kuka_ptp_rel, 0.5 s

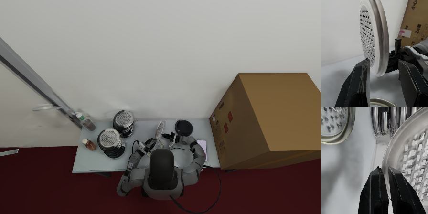R joints -52 -35 59 43 -50 -47 -29, 312 -3 69, 30 93 -20, 15 15 98, 7. L joints 12 34 -10 -24 -35 -5 -25, 247 67 136, 71 -70 9, -70 -69 19, 31. Camera -81 24 1197, 50 0 -87, 1 -100 1

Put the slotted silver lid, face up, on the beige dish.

R: GRIP(0.0)
L: PTP_REL {A1 -2.64, A2 -5.62, A3 -5.19, A4 -4.76, A5 6.39, A6 7.17, A7 14.22}
L: GRIP(20.7)
